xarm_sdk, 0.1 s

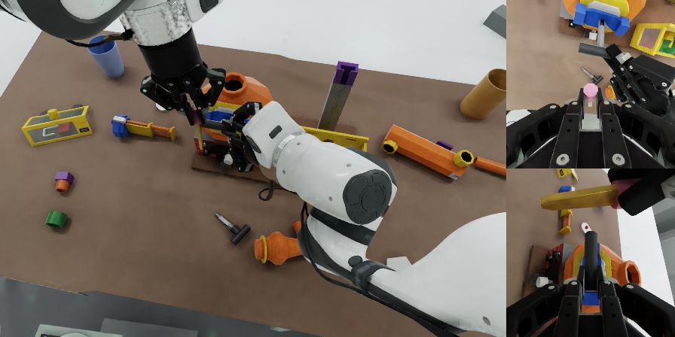R 493 115 226, 53 65 -54, 71 -1 70, 17. L 451 157 309, -8 -15 -98, 20 -97 13, 17. Camera 140 4 763, 45 8 -89, 19 -98 1
right.set_servo_cartesian([492.6, 115.3, 225.6, 127.4, -28.0, 120.9])
right.set_gripper_position(162)
left.set_servo_cartesian([450.7, 157.1, 309.1, 172.3, 6.4, 10.8])
left.set_gripper_position(164)

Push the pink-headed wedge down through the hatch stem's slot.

right.set_servo_cartesian([492.7, 115.3, 225.6, 127.4, -28.0, 121.0])
right.set_gripper_position(2)
left.set_servo_cartesian([495.9, 144.1, 308.1, 175.9, 3.7, 5.9])
left.set_gripper_position(0)
